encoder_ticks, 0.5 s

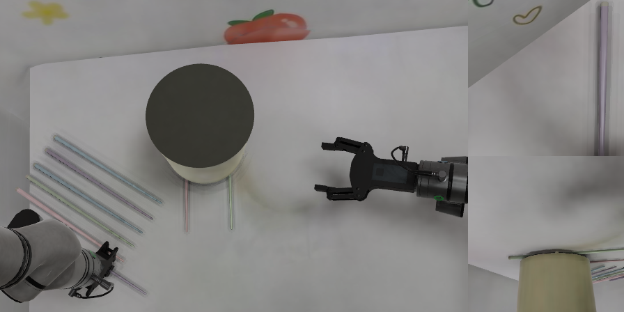R joints -1 103 -87 -63 -73 -77 -110, 310 -149 124, 39 85 -36, -91 41 -3, 62. L joints -88 -84 44 -97 154 -3 165, 238 252 12, 0 1 -100, 73 -68 -1, 6. Camera 183 34 902, 22 -5 -97, -22 -98 0
2040,3224,1062,1329,1216,1168,794,62,1049,1097,2548,944,3803,2010,3930,6

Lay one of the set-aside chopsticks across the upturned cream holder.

2040,3224,1062,1329,1216,1168,794,62,1016,1121,2553,911,3801,2017,3929,0
